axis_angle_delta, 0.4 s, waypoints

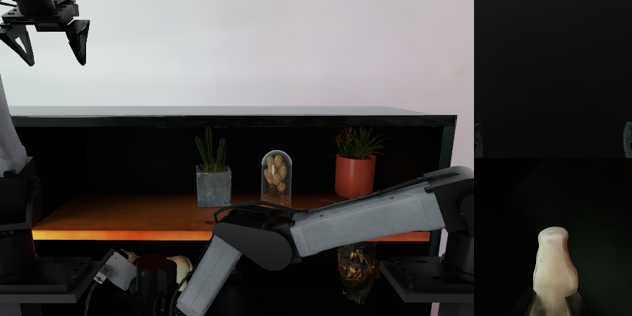R 317 246 74, 89 46 5, 27 -61 75, 18. L 272 355 537, 46 -1 -89, -1 -100 0, 98. Camera -415 5 494, 98 0 -22, 0 -100 0

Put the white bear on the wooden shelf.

right position: -5.7 -0.6 5.0; rotation: 0.53 -0.04 -0.85 11.8; gripper: 0.0
left position: 0.0 0.0 0.0
